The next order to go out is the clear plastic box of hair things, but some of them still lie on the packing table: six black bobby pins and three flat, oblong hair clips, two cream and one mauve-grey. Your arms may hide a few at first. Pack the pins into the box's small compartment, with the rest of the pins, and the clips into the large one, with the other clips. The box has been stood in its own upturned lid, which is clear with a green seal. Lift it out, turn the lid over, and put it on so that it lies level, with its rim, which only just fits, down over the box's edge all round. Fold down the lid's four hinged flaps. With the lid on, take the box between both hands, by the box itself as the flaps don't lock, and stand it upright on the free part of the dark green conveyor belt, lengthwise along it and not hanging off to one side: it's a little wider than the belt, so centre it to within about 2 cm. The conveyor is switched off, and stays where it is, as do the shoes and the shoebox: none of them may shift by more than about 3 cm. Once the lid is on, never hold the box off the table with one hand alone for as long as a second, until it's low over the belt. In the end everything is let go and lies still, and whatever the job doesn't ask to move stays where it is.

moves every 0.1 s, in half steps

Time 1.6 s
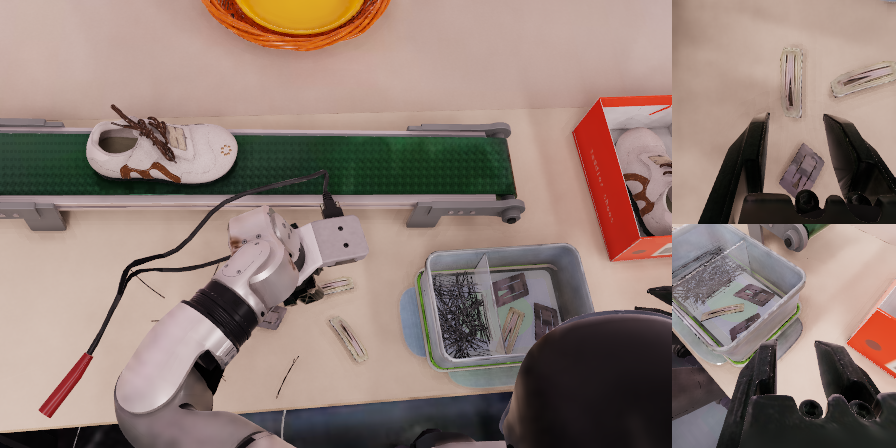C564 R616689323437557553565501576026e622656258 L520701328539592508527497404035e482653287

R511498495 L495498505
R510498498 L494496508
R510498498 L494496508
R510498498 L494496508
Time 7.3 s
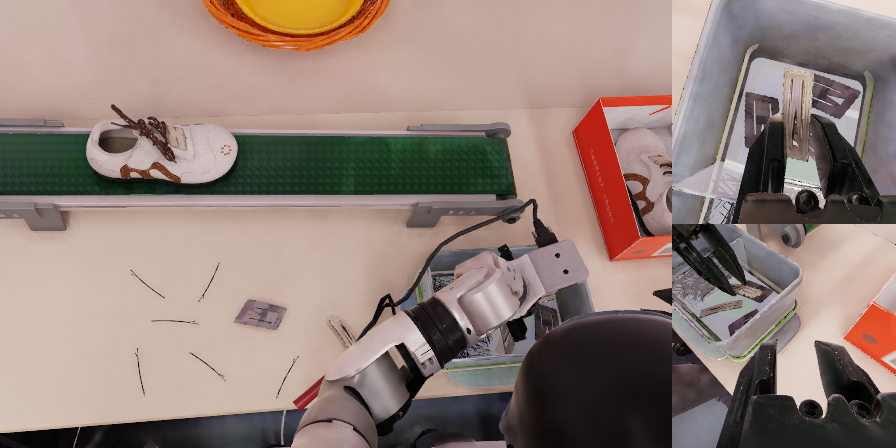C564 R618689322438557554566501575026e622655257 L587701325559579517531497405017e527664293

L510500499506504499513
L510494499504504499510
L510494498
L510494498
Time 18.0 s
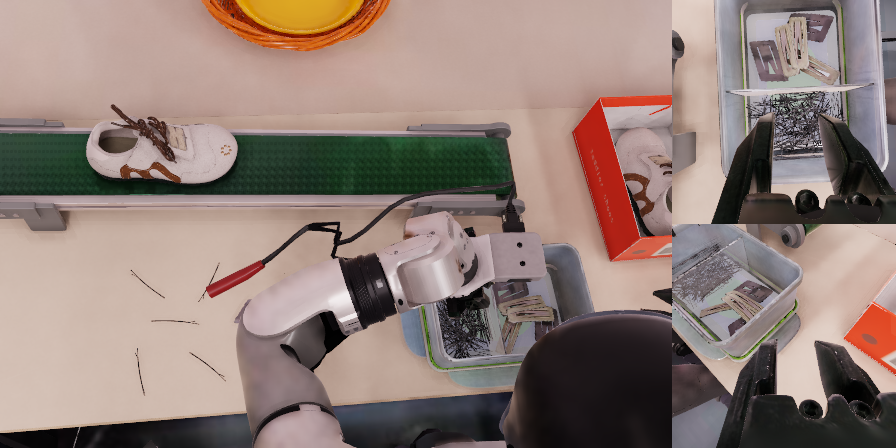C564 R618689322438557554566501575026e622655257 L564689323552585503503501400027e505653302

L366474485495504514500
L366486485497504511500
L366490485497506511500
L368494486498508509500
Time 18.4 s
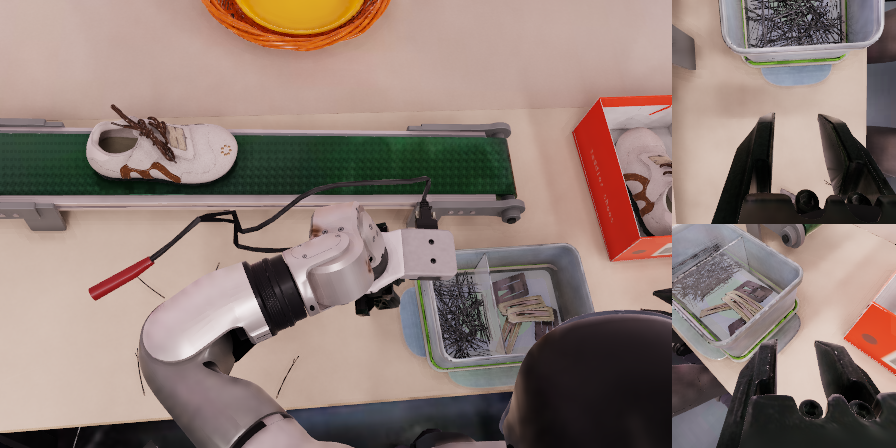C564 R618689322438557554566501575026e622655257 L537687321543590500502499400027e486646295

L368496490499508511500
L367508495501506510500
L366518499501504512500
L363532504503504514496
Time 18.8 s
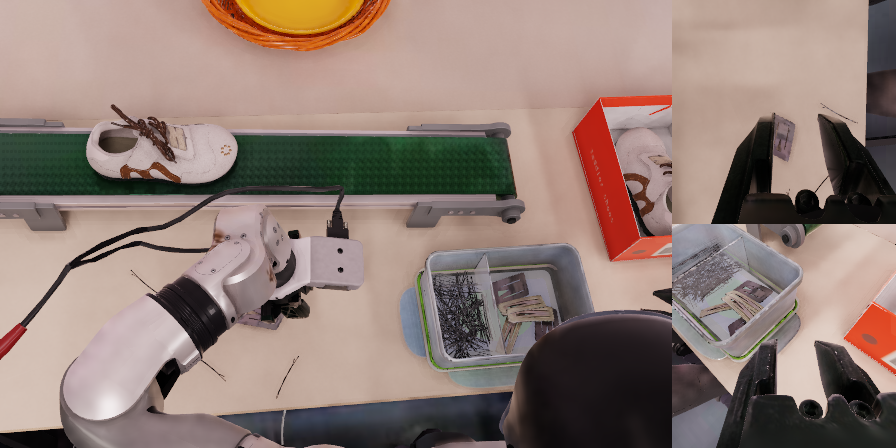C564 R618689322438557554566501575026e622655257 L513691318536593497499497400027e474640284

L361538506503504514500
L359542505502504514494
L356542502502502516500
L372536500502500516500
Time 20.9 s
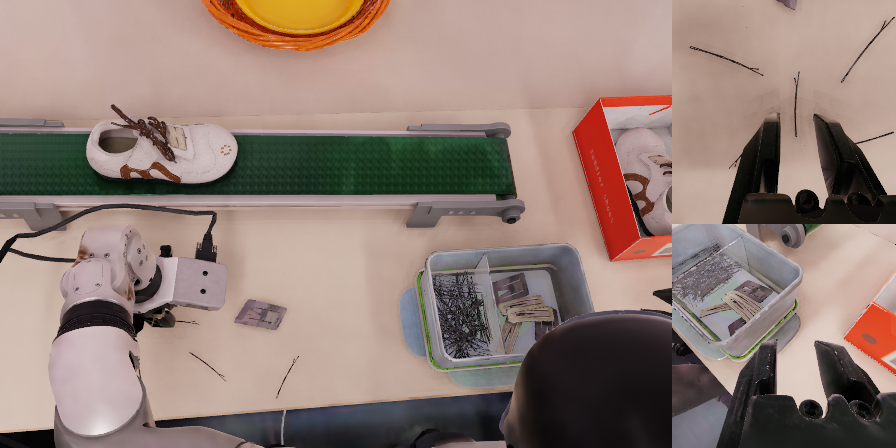C564 R618689322438557554566501575026e622655257 L479707318523597497495498400021e473643281

L507528496
L503524497
L501520496
L501516496
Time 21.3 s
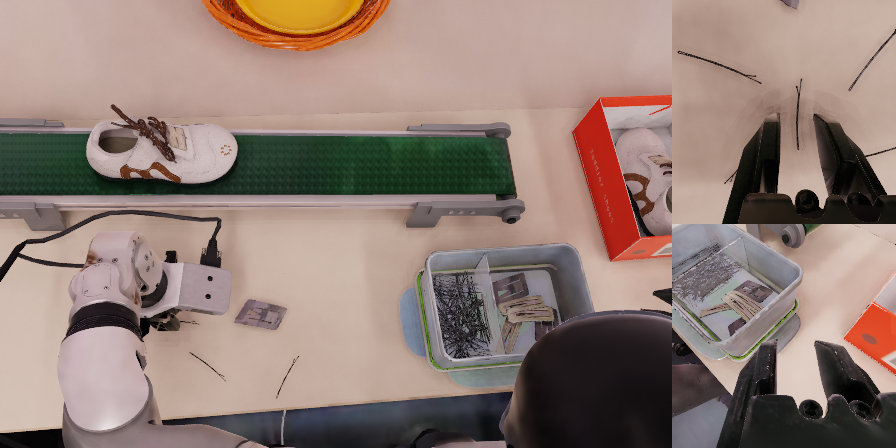C564 R618689322438557554566501575026e622655257 L479710318523597497495498400021e474645281

L500514494
L502514491
L502512493500502500479
L503508495500502500479
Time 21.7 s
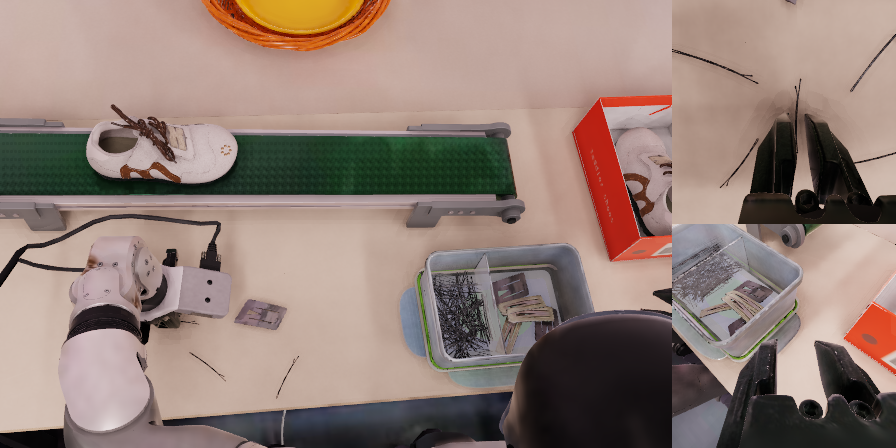C564 R618689322438557554566501575026e622655257 L479711318523597498495499400005e474646281

L502506493498502500492
L500506494
L500506494
L500506494
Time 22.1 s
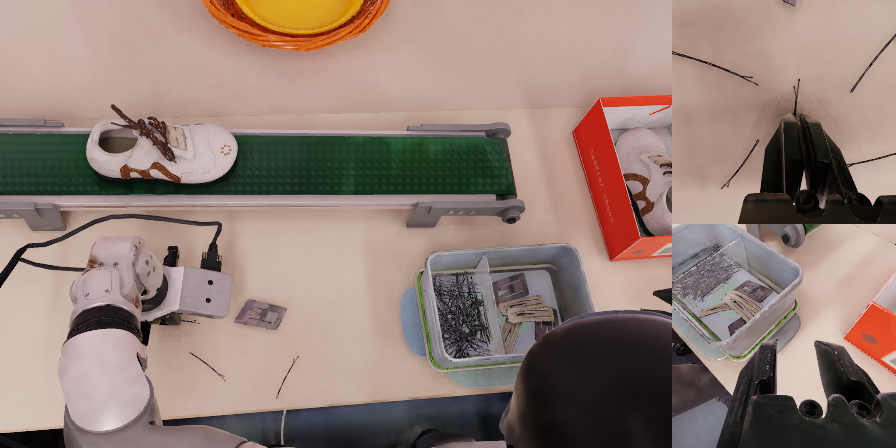C564 R618689322438557554566501575026e622655257 L479711318523597498494499400001e474645281

L502506493
L500506494
L500506494
L500506494
L505488495
L507472496
L546458503499492496499
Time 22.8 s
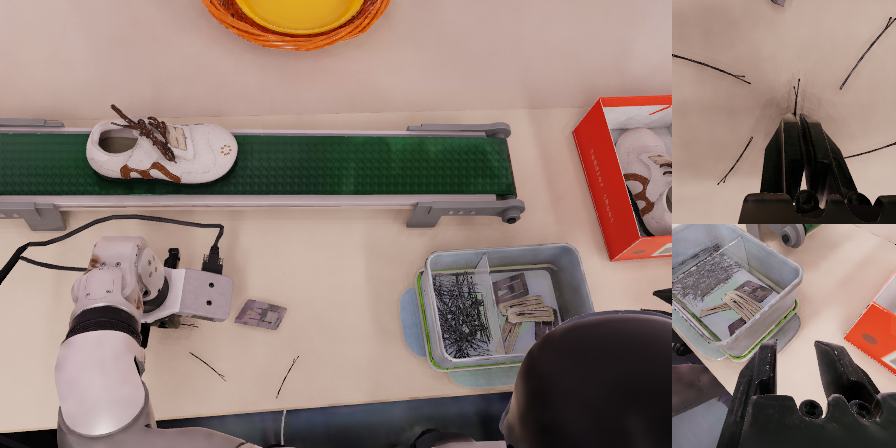C564 R618689322438557554566501575026e622655257 L480709316521598496494497400001e474644280

L584450514502484491499
L626448517500478485499
L643450519500474485499
L649450520500472485499
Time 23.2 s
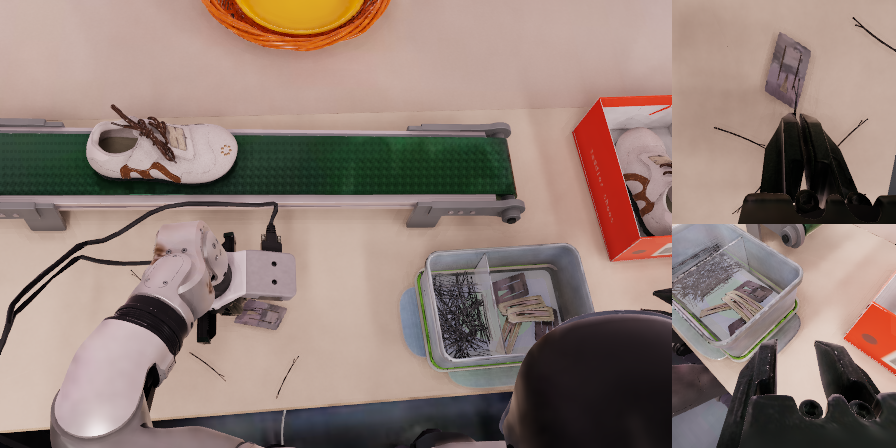C564 R618689322438557554566501575026e622655257 L501701319528596499505497400001e474642282

L649452518500472485499
L642454515499470488499
L638454514498470490499
L616460512498474492499
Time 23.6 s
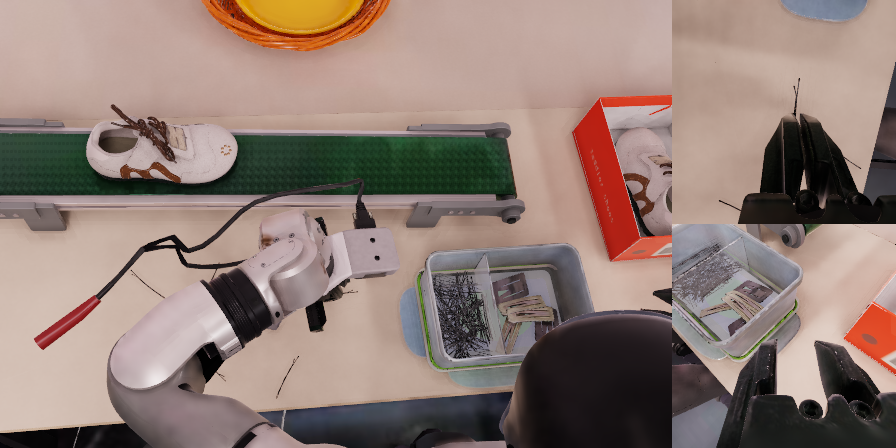C564 R618689322438557554566501575026e622655257 L528694323536593503520496402002e483647292

L594464511498478492499
L561474511501482496499
L542478512501488496499
L517486510501492498499
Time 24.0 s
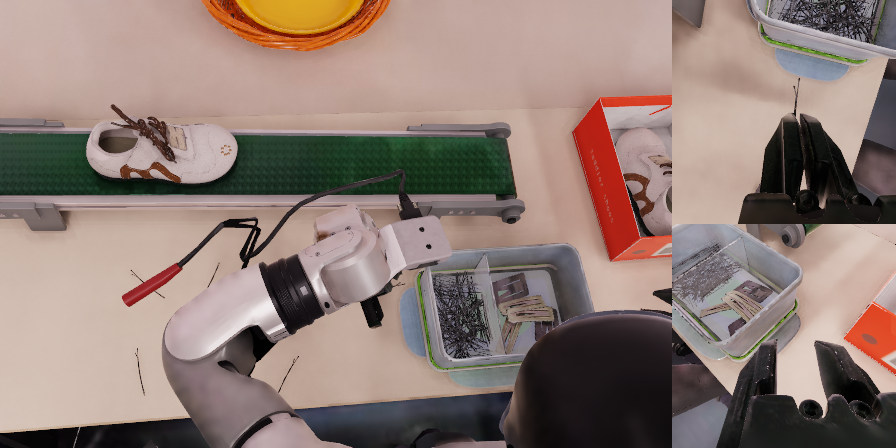C564 R618689322438557554566501575026e622655257 L540691324537593505529494405002e491650298

L508488508
L505490505
L505490505
L507490504
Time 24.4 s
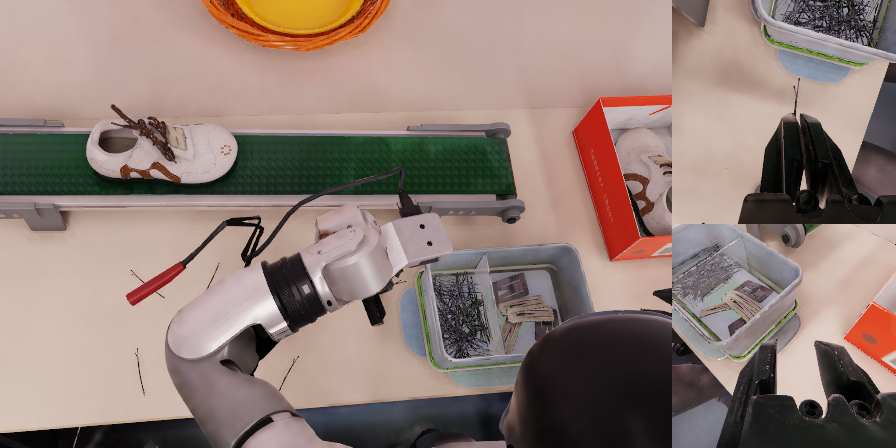C564 R618689322438557554566501575026e622655257 L540690324537593506531494405002e492651298

L507492504
L507492504
L505494503
L502496501
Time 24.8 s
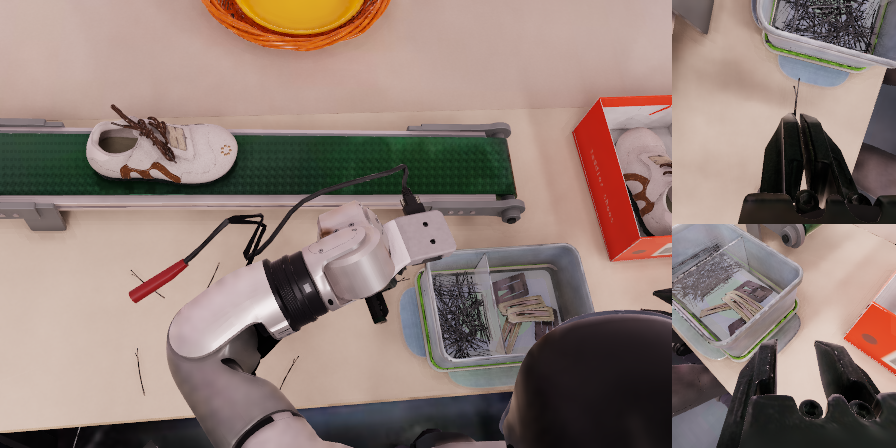C564 R618689322438557554566501575026e622655257 L540689325538592507530494405002e492650299

hold
hold
hold
L513496501500498502499
L526494504500494502499
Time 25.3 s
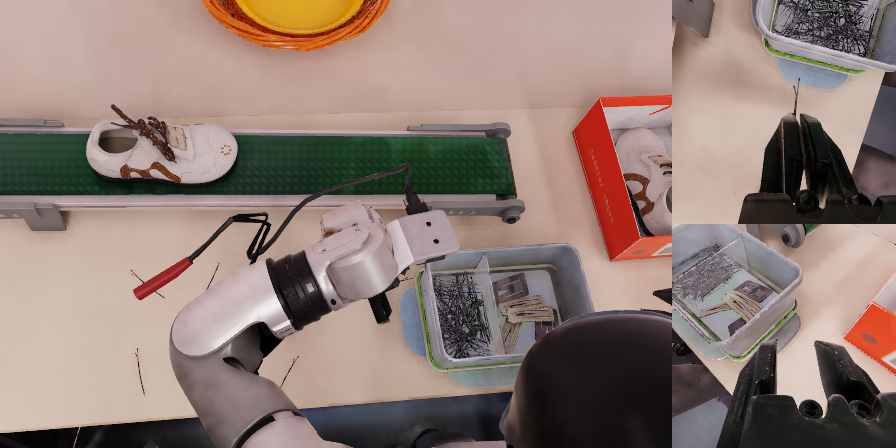C564 R618689322438557554566501575026e622655257 L541689325538592507530495405002e493650299

L560488507501488504499
L582486512501480506499
L597492498493480504499
L593502493490478502499
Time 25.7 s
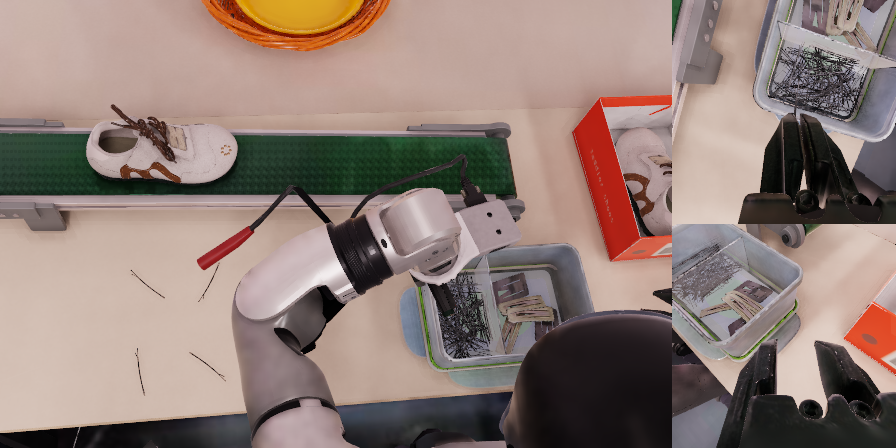C564 R618689322438557554566501575026e622655257 L558686327535592514539499408002e507647306

L568522499493478504499
L544538503497480505499
L517558508501480504499
L503570505501484504499e500520492
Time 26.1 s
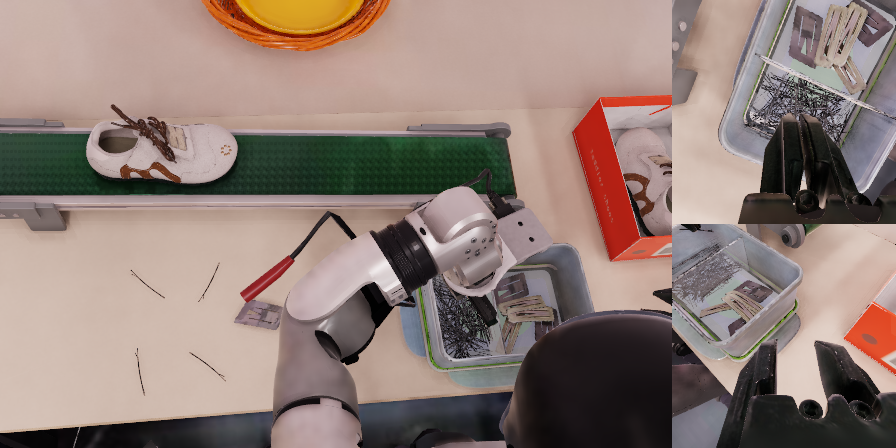C564 R618689322438557554566501575026e622655257 L567693327533593515549497413002e517649305

L496558507503488503499e493510496
L500542502503492503499
L505522495500498500514
L501512496500500500511
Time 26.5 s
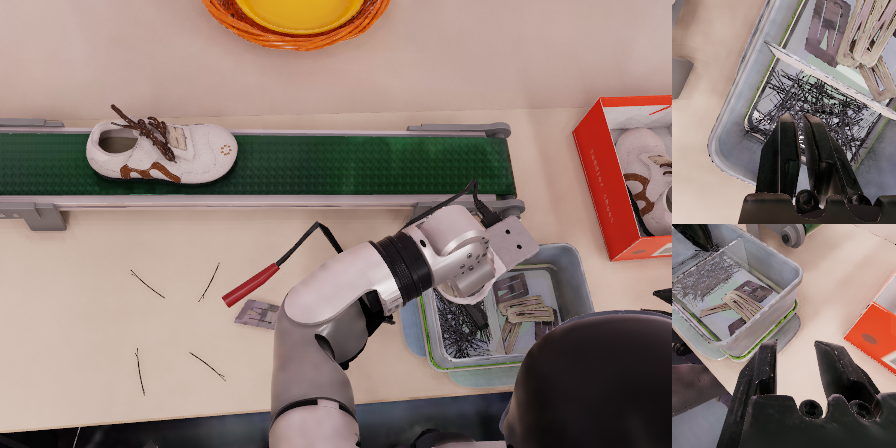C564 R618689322438557554566501575026e622655257 L566699328530594519553500415008e516651305

L501504498500500500507
L501504498
L501502498
L501502496
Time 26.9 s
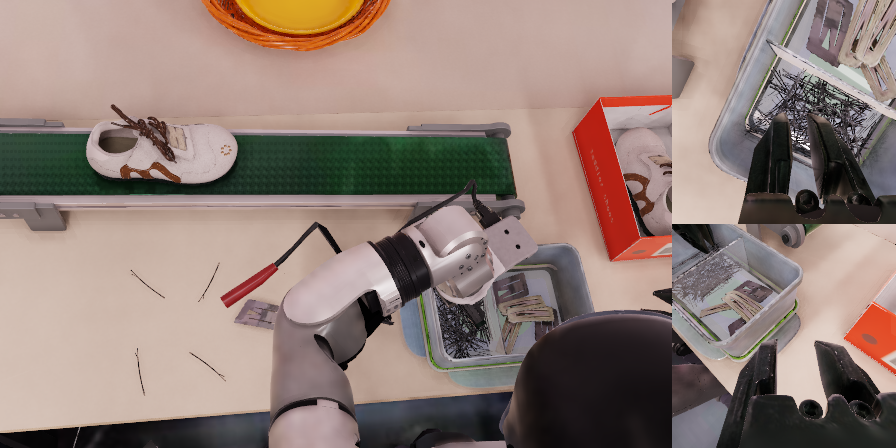C564 R618689322438557554566501575026e622655257 L566700329530594519554500416011e515651305

L501490496500508498500
L501476496500518494500
L490456494501534489500
L477446491503546487500
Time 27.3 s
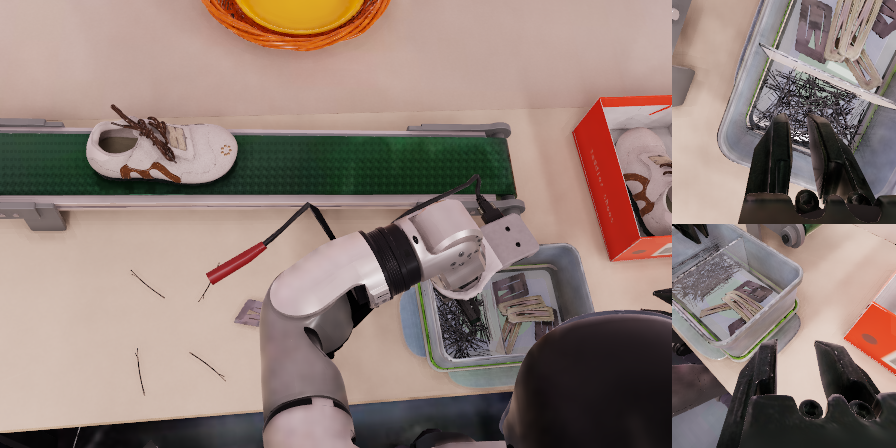C564 R618689322438557554566501575026e622655257 L564694328537592514543497410011e510647306

L435456479503552497500e415434507
L400474464502554508500
L373492454500552516500
L367502449500554516500
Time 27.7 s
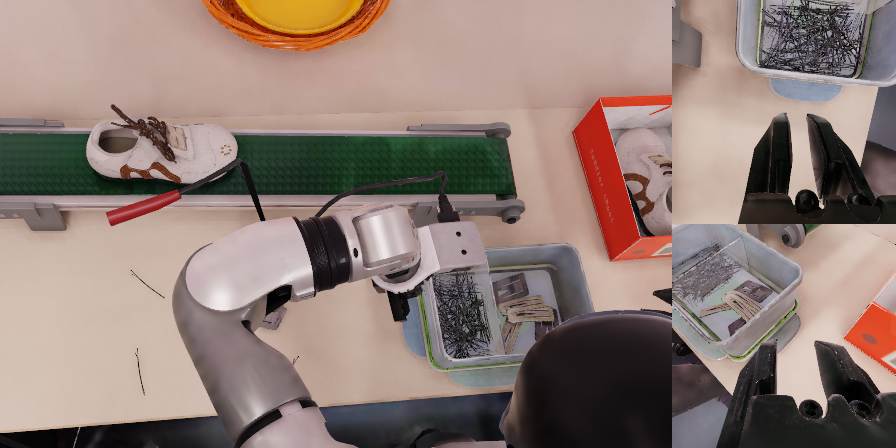C564 R618689322438557554566501575026e622655257 L544689323535594504515499401011e493635303

L364504452502554516500
L363506455502556516500
L365518456502558514500
L363530457501562512500
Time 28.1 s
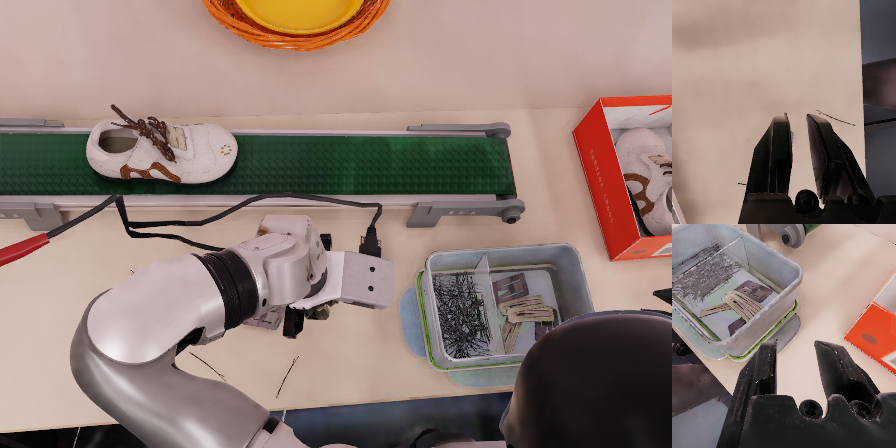C564 R618689322438557554566501575026e622655257 L518691315527596496485500401011e477627291

L363544458501564510500
L361552463500564508500
L376550468500558506506
L390542472500548506506
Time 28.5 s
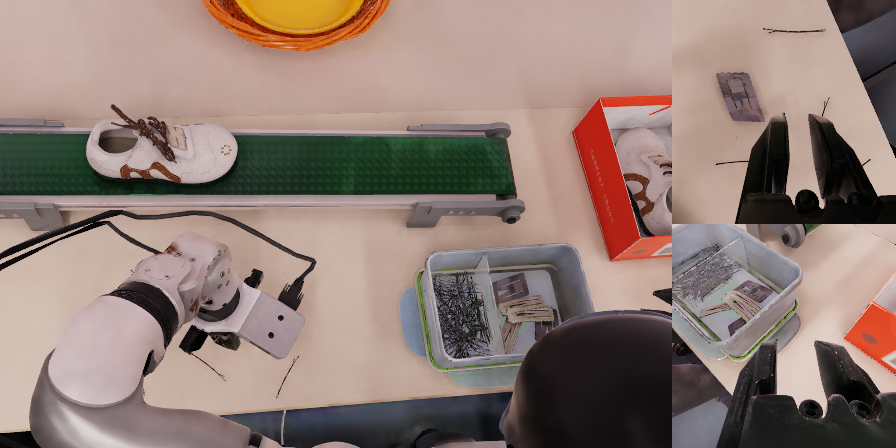C564 R618689322438557554566501575026e622655257 L497698309522597488454499411014e472628282

L420528479501532506500
L443518486501520504500
L467510492500510502500
L478506495
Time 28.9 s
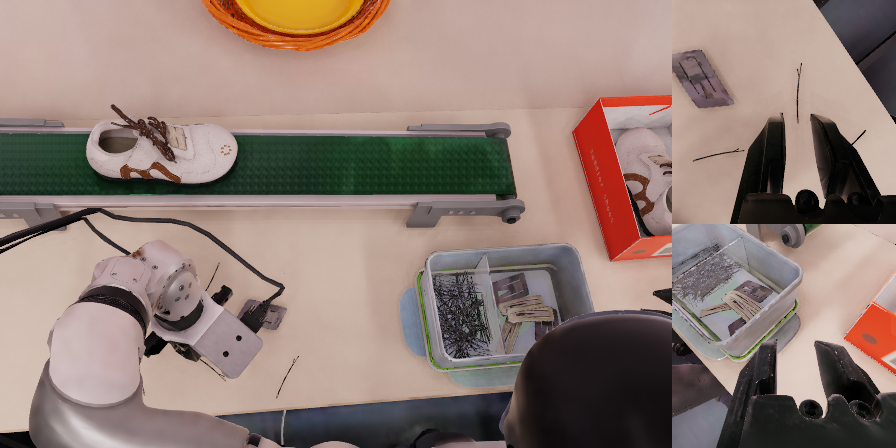C564 R618689322438557554566501575026e622655257 L487702306519597485440499420017e472629282

L489504497
L491504496
L491504496
L491502498
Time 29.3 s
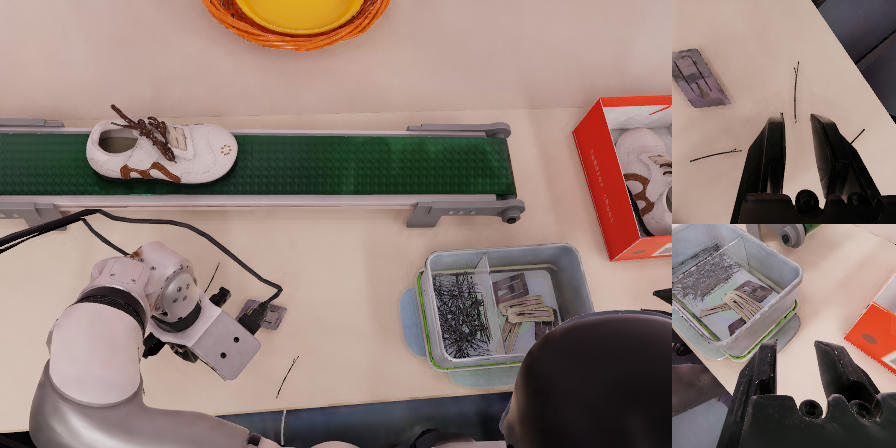C564 R618689322438557554566501575026e622655257 L486702306518597485440499420017e472629282

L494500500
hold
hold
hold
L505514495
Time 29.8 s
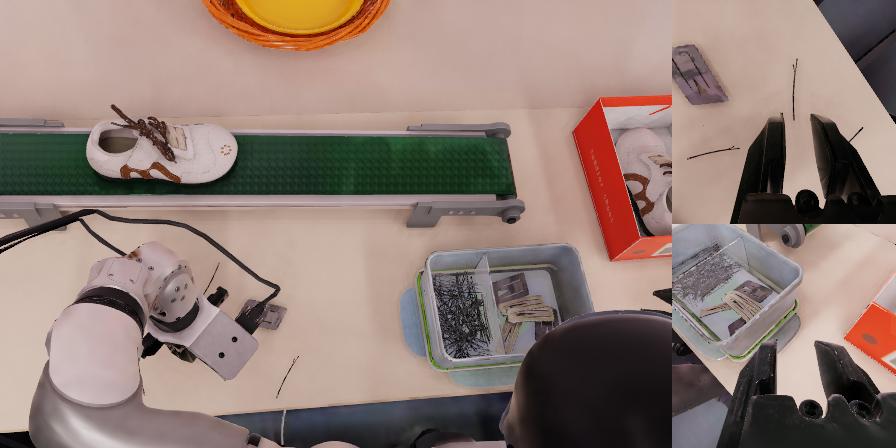C564 R618689322438557554566501575026e622655257 L486703306518597485440499420017e472630282

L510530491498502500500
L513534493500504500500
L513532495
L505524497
